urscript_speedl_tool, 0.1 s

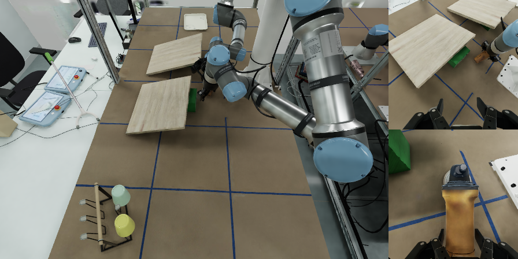R 114 973 1068, 9 94 33, 95 1 -31, 70. L 60 708 704, -6 95 32, 75 -16 64, 74. Camera 1000, -1 82 57, 100 1 0

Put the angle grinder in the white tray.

speedl(in_tool([-0.001, -0.001, 0.012, 0.00, 0.00, 0.00]), a=5) # right
rq_move(51) # right
speedl(in_tool([0.000, 0.000, 0.000, 0.00, 0.00, 0.00]), a=5) # left
rq_move(39) # left
